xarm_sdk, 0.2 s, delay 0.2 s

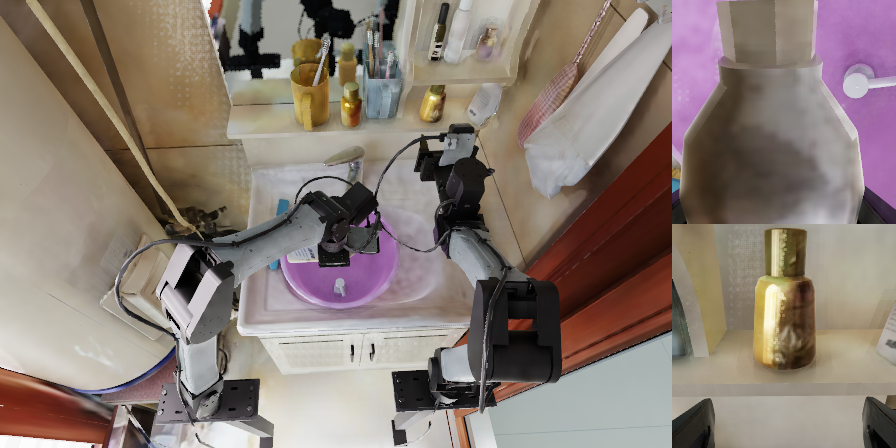R 451 -273 297, 100 -1 3, -1 -100 0, 73. L 303 -31 114, 34 0 -94, -94 1 -34, 65. Camera -134 -32 870, 55 -1 -83, -5 -100 -2
right.set_servo_cartesian([450.7, -272.6, 297.0, 8.4, -88.5, 170.8])
right.set_gripper_position(634)
left.set_servo_cartesian([303.4, -31.3, 113.8, -160.0, 0.2, -90.3])
left.set_gripper_position(564)

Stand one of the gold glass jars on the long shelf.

right.set_servo_cartesian([451.8, -269.8, 318.0, 1.6, -86.1, 178.5])
right.set_gripper_position(640)
left.set_servo_cartesian([302.2, -35.0, 111.5, -159.2, 0.9, -90.3])
left.set_gripper_position(207)
